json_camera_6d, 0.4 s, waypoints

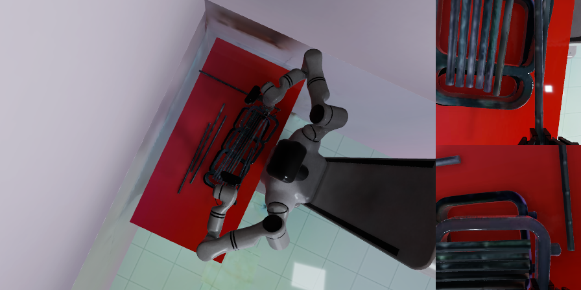R 267 -166 1266, 16 16 97, 56 -83 4, 14. L 56 284 1195, 11 32 94, 90 37 -23, 11. Camera 1326, 0 -4 -100
{"right": {"position": [0.267, -0.166, 1.266], "rotation": [-0.811, -0.541, 0.224, 0.562, -0.826, 0.042], "gripper": 0.014}, "left": {"position": [0.056, 0.284, 1.195], "rotation": [0.419, -0.874, 0.245, 0.901, 0.367, -0.232], "gripper": 0.011}}

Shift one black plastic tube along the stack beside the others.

{"right": {"position": [0.267, -0.166, 1.266], "rotation": [-0.811, -0.541, 0.223, 0.562, -0.826, 0.041], "gripper": 0.000}, "left": {"position": [0.042, 0.286, 1.189], "rotation": [0.446, -0.884, 0.144, 0.887, 0.415, -0.201], "gripper": 0.000}}
